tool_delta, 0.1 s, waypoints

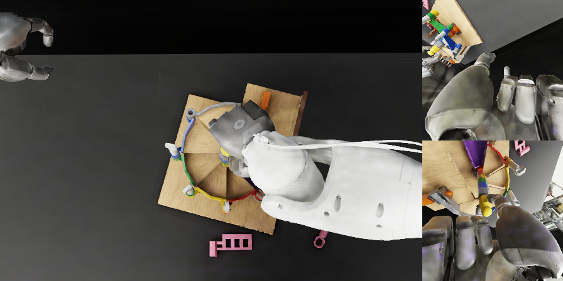R 34 824 156, 1 100 0, 26 -1 -96, 24, tips -48 -78 195, -45 -110 195, -26 -77 96, -8 -80 90, 10 -86 79. L -292 779 311, 26 97 3, -10 0 100, 38, tips -50 72 195, -48 119 196, -25 79 99, -6 81 93, 14 87 84. Camera 1030, 0 98 20, 100 0 0

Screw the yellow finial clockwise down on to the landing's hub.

R500500499500500499514t498504501i499497501r500500500l500500500 L500500500500500500503t500501500i500500500m500500500
